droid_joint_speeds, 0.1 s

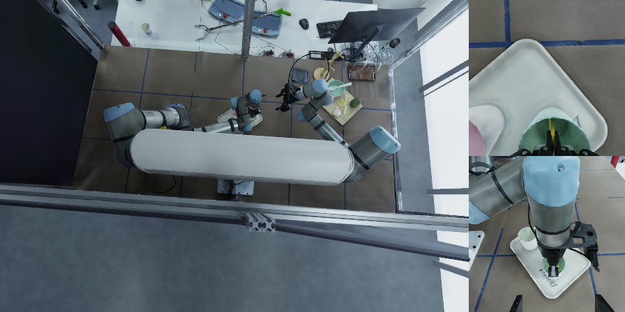R joints 55 -73 103 -40 146 -8, 461 -225 283, -3 65 -76, 100 1 -4, 87. L joints -27 -155 -64 -95 -108 -69, 458 -83 67, 0 0 -100, -2 -100 0, 4. Camera -145 16 1581, 18 1 -98, 6 -100 1

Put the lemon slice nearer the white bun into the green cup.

[0.00, 0.00, 0.00, 0.00, 0.00, 0.00, 0.00, 0.00, 0.00, 0.00, 0.00, 0.00, 0.00, 0.81]
